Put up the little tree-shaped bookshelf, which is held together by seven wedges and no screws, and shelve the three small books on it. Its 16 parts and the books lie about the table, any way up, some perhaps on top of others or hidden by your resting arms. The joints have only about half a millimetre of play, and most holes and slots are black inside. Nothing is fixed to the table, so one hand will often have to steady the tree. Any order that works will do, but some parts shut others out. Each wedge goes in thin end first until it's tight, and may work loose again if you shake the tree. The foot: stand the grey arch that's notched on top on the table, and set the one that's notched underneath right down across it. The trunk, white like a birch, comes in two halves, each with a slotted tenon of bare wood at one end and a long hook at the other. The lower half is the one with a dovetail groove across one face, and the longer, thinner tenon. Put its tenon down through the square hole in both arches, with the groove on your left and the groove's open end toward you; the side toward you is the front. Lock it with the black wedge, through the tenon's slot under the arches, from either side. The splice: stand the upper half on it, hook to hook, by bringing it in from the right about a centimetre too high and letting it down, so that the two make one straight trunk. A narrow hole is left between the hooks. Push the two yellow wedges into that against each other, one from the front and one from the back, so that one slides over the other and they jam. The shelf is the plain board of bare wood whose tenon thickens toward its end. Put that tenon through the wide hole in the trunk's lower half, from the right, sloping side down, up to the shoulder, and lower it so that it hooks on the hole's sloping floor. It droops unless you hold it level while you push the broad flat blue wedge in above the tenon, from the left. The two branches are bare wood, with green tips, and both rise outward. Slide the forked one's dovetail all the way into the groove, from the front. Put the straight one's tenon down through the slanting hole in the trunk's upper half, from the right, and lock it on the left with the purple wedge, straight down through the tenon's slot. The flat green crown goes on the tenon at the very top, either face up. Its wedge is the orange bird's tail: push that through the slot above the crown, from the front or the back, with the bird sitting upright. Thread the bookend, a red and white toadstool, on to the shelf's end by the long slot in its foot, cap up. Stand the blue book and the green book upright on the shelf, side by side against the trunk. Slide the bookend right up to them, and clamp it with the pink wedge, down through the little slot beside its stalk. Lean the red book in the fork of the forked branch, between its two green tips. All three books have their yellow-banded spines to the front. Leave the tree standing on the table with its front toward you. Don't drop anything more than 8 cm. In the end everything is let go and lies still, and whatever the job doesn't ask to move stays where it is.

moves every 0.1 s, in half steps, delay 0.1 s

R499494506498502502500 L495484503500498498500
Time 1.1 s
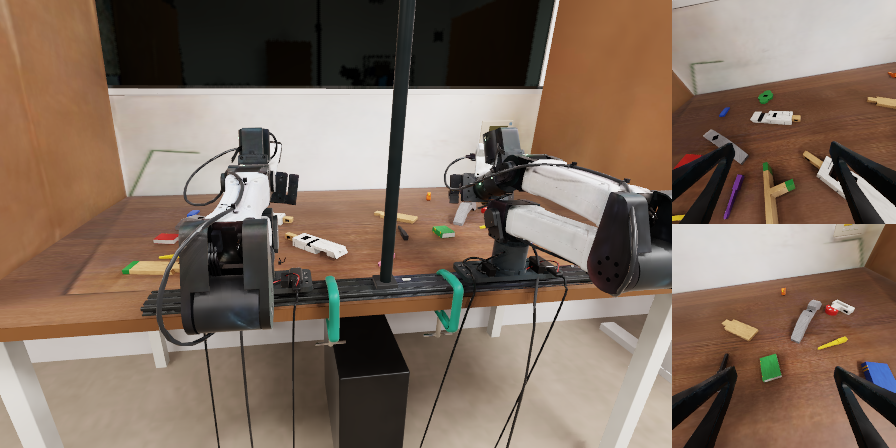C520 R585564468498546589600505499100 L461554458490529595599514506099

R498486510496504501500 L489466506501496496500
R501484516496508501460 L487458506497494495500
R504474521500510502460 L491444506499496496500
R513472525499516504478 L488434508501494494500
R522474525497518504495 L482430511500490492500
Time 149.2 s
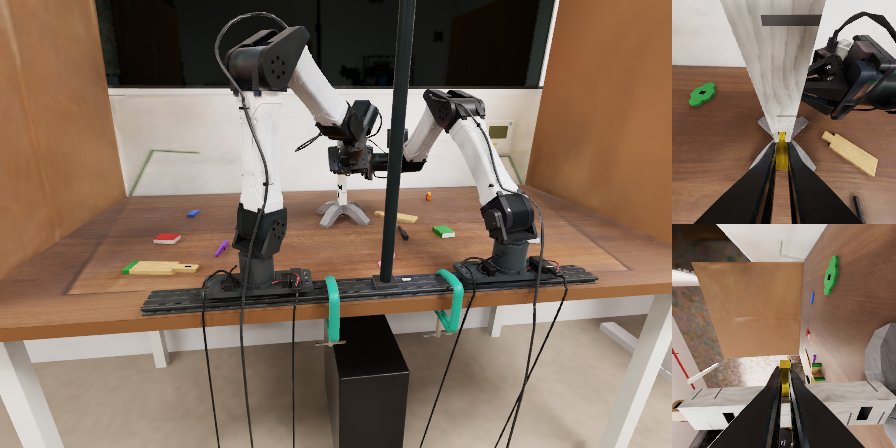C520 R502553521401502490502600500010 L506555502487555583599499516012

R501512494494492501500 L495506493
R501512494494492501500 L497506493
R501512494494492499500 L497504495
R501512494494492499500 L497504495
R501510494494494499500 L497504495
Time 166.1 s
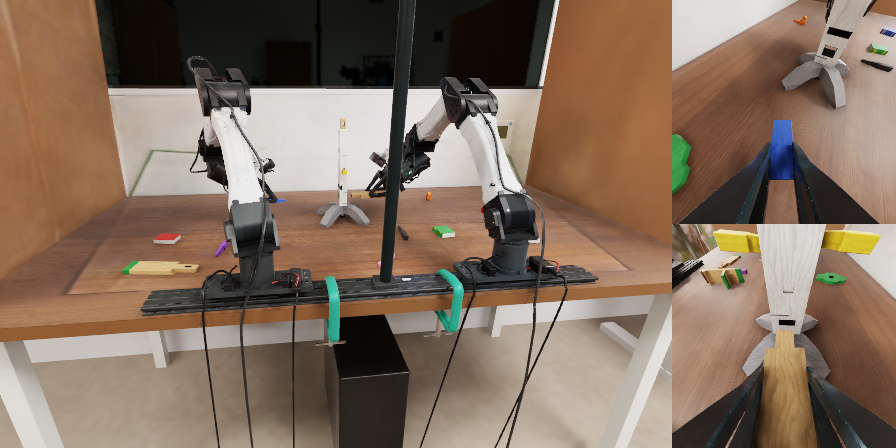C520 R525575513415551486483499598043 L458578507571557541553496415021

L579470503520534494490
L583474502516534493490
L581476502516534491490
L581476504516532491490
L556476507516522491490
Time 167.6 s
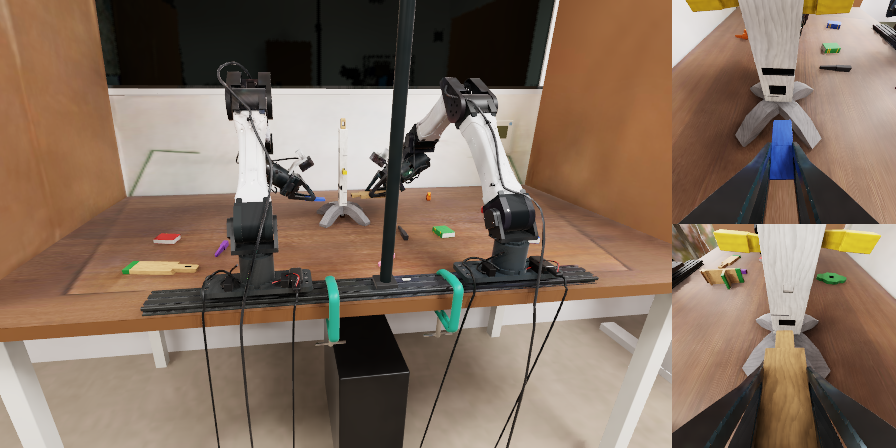C520 R525575513415551486483499598044 L486576505581556515518501402021

L520476510506502489490
L514478511506502489490
L510478510504500489490
L510478510504500489490
L511476508506500489490
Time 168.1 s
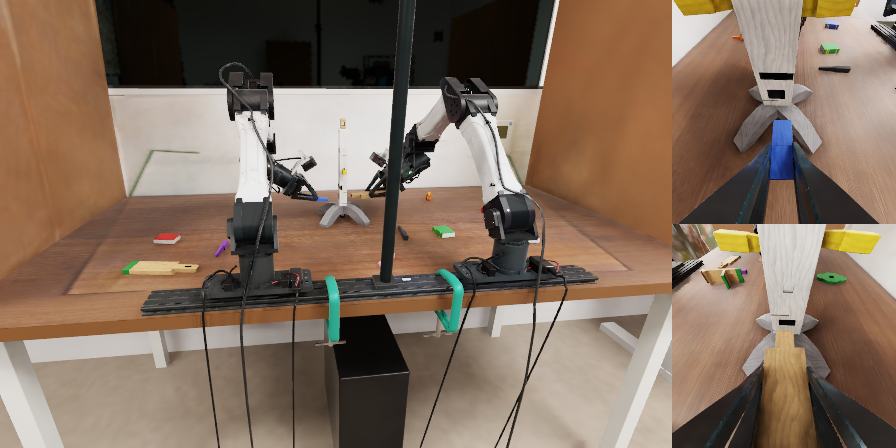C520 R525575513415551486483499598044 L488576506582556514517501401021

L511476508506500489490
L509478506504500491490
L507482505503500493490
L505488505
L504494503
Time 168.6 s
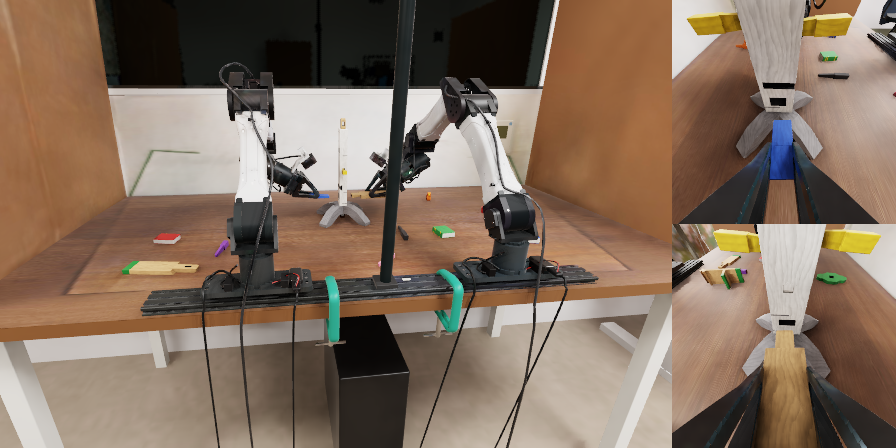C520 R525575513415551486483499598044 L489574506584552515517501401021

L502496502
hold
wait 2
R494500501500504500490
R488500500498506500490
R485502495496508501490
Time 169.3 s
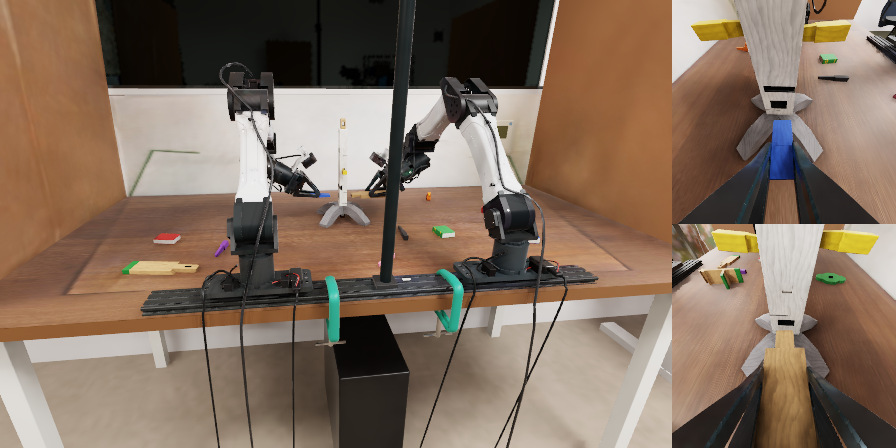C520 R525575514415551487484498599044 L490574507585551515517501401021

R480502486492508498490
R481496482494506499490
R487488485
R492482486
R496478491
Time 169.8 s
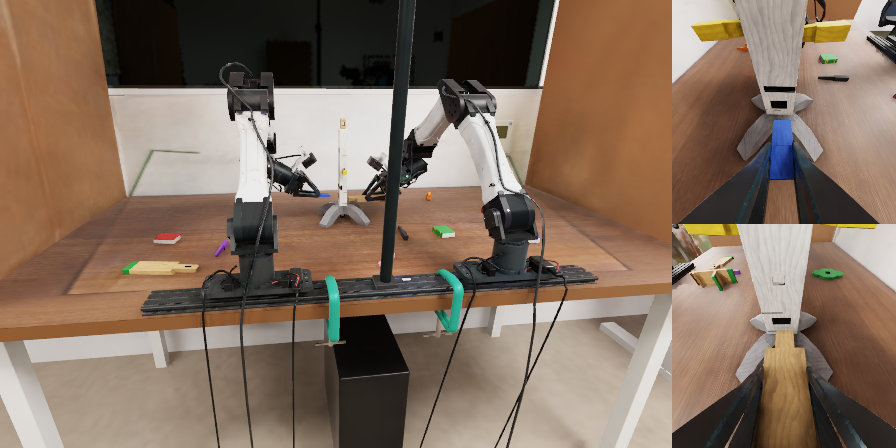C520 R523579514414550489488502599044 L490574507585551515517501401021

R496476491
R495476493
R495478495
R495488495
R499498496
